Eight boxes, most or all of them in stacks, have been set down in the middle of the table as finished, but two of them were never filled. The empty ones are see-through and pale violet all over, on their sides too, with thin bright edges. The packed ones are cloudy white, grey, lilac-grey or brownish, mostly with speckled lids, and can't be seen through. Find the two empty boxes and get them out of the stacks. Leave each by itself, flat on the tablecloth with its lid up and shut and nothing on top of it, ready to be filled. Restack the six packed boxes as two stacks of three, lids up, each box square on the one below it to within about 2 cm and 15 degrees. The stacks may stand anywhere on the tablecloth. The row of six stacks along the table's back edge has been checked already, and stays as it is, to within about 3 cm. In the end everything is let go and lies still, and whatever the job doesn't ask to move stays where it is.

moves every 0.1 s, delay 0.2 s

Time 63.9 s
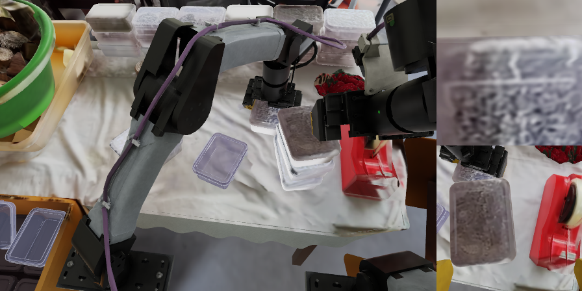C555 R549589322496582557600501506093 L526638373507598517595498470082

L500499500500500500481
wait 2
L500490500
L500480500
L493461501
L487444503
L471435504501502499490
L459428505501503499490
L463438505502503498490
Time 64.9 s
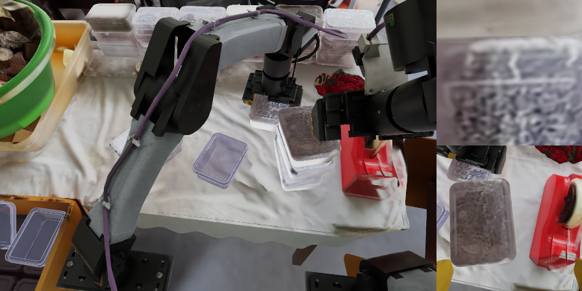C555 R549589322496582557600501506093 L523629373504599515595500470081

L458438501503506496490
L456441494503510496490
L453448485502513496490
L456455482502514496490
L458463481503514496490
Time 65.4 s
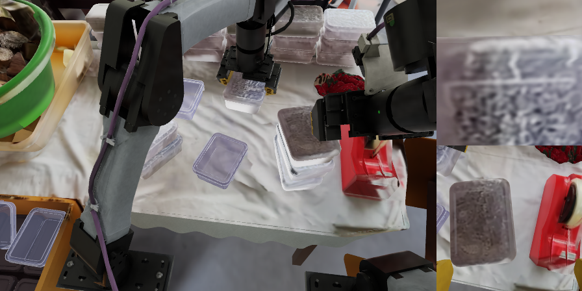C555 R549589322496582557600501506093 L507614373504599514594501466082

L474473487503511496490
L476477486503511495490
L474478485504512494490
L466477480503513495490
L474475488505510494490
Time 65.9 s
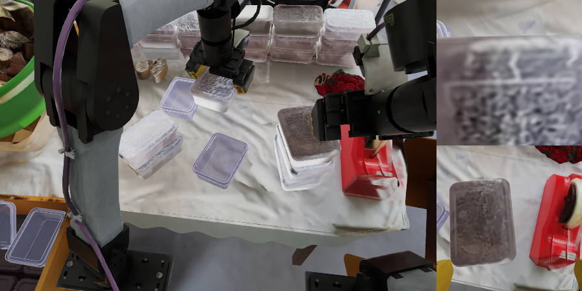C555 R549589322496582557600501506093 L493609366505599511590500456082

L476474489506511494490
L475479484505512494490
L468482478503514495490
L476481484504511495490
L476480484505511495490
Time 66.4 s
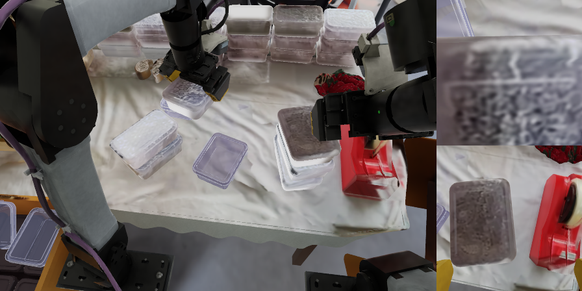C555 R549589322496582557600501506093 L477605359507599511584500446082

L475482481504512495490
L468484475503513495490
L475484482503510495490
L476487481503511496490
L476491479503511495490
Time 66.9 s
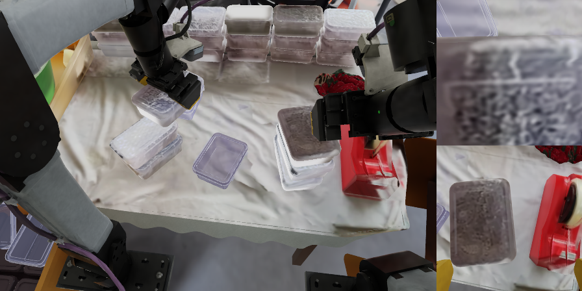C555 R549589322496582557600501506093 L465602353509599511580500440082

L472494475502512495490
L474501478503509496490
L484508483504509496490
L492513488504508495490
L497507496505506495490
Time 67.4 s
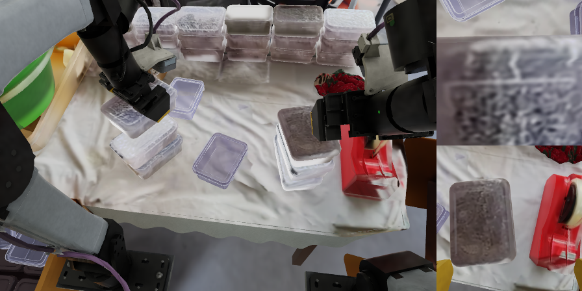C555 R549589322496582557600501506093 L454606344510599507575498434082

L500503502507504495490
L503501504508504495490
L504503503507503495490
L504502503506502495490
L504500503506502495490
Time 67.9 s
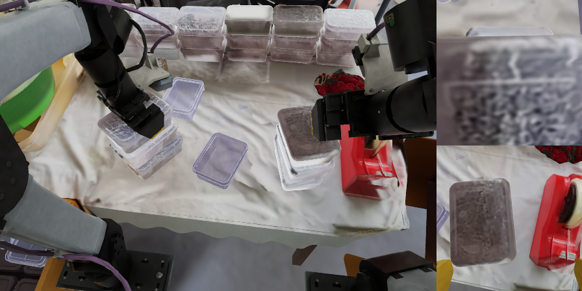C555 R549589322496582557600501506093 L452612343510599507573497432082

L504497503506502495490
L503497503506502495490
L503500502505501495490
L503502501504501495490
L503501500504501496490
